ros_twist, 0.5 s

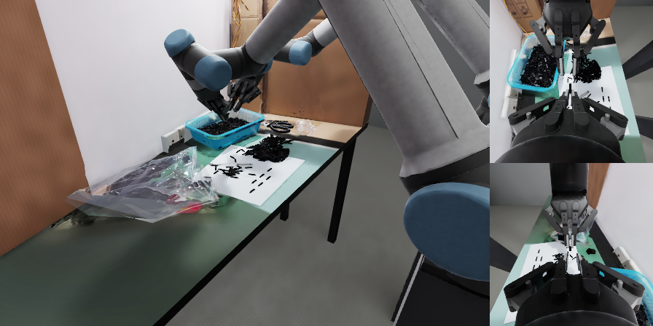R 710 46 198, 0 77 -64, 100 0 0, 19. L 705 111 184, 0 -54 -84, -100 0 0, 5. Camera 87 813 549, 52 -69 -50, -80 -60 0

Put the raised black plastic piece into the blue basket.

right_twist: {linear: {x: 0.000, y: 0.000, z: -0.001}, angular: {x: 0.00, y: 0.00, z: 0.00}}
right_gripper: {position: 0.019}
left_twist: {linear: {x: 0.000, y: 0.001, z: 0.000}, angular: {x: 0.00, y: 0.00, z: 0.00}}
left_gripper: {position: 0.000}
